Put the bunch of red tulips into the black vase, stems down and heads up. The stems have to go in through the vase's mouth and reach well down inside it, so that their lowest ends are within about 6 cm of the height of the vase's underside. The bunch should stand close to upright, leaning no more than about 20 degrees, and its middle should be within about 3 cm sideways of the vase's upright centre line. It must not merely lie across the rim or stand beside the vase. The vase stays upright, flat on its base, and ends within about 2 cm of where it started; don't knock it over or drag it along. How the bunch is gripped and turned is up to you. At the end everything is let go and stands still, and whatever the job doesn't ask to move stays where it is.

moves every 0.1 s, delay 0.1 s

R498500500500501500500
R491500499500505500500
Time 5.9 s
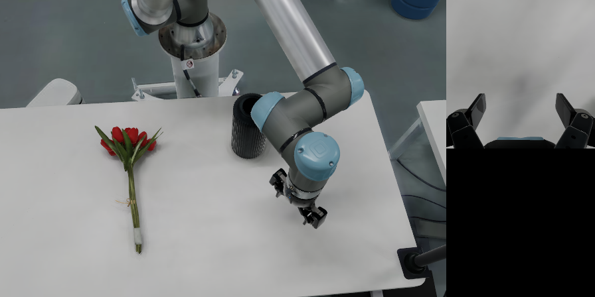C562 R545721323504600498565496424087

R480500499500510500500
R468498497500516500500
R459497498500521500500
R450497498501526500500
R442498501501530500500
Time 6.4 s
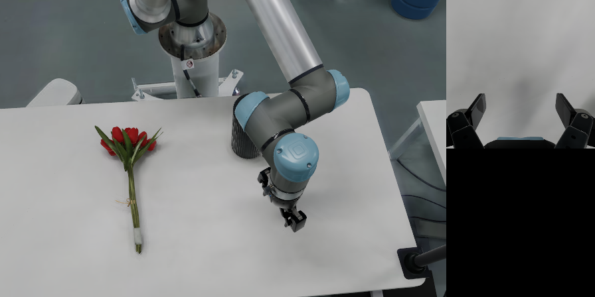C562 R536721323503600498552497414087

R436498502501533500500
R432498506500536500500
R429498509500538500500
R427499513500540500500
R426499516501541500500
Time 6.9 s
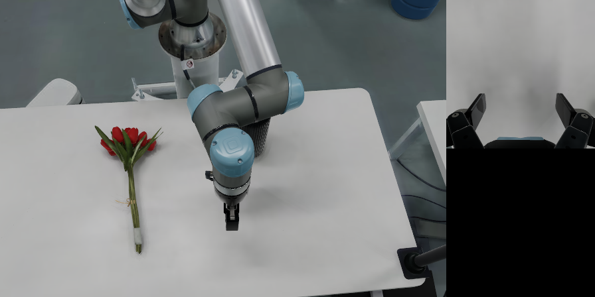C562 R504721325502600498496498400087

R426499519501541500500
R427499523501541500500
R431500526500541500500
R435501528500540500500
R439501528500538500500
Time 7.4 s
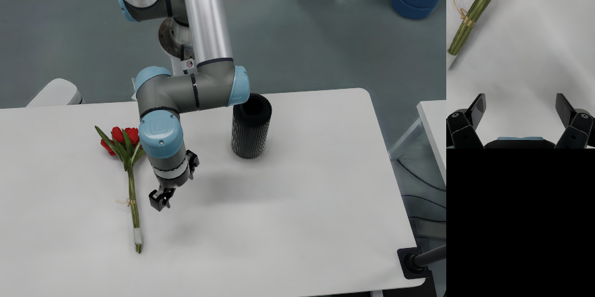C562 R475722334501600499442500419087

R444501529501535500500
R450500528501532500500
R458501527500529500500
R464501523500525501500
R471501520500520501500
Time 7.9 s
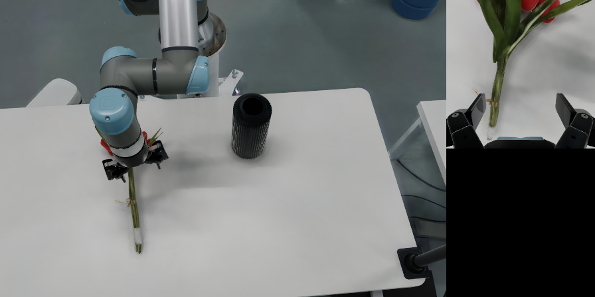C562 R449723348500600500407500464087

R478500515500515500500
R487499510500509500500
R495499504499504500500
hold
hold
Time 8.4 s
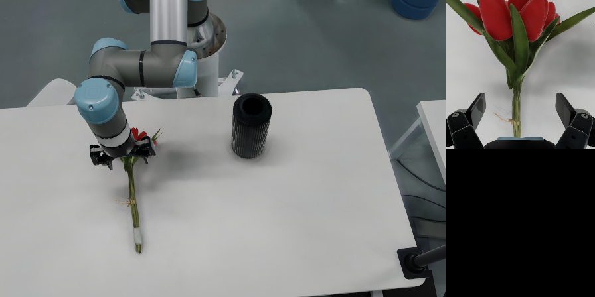C562 R442724353500600501402500481087

R500498499
hold
hold
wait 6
R498506501501500500487
R496512501501500500487
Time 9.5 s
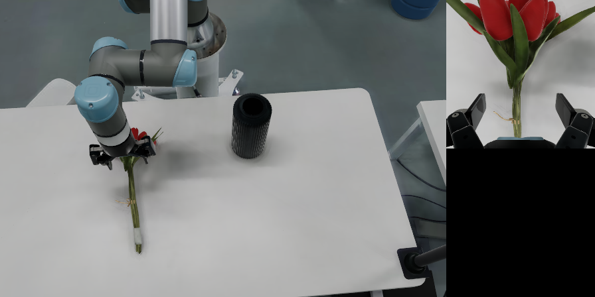C562 R442723353500600500402500481087

R495515502501500500488
R495516502500501499487
R496516503500501499487
R496518503500500499487
R497513502
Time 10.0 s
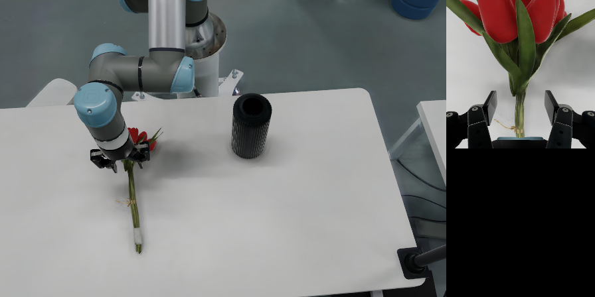C562 R440729353500600500402500481062

R498513502501500500490
R499513501501501500490
R500516501500501500490
R500513501
R500513502500500500493
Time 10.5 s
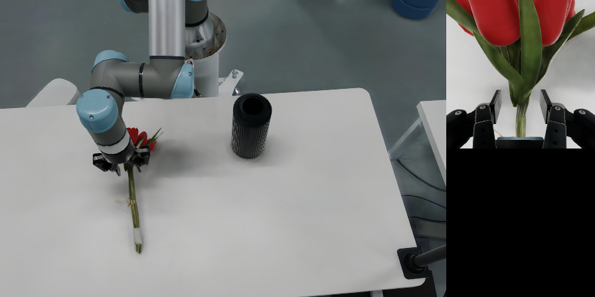C562 R440734353500600500402500482052

R499512501501500500493
R499511501501500500493
R499506501501500500460
R500502500500500500460
R500502501500500500460
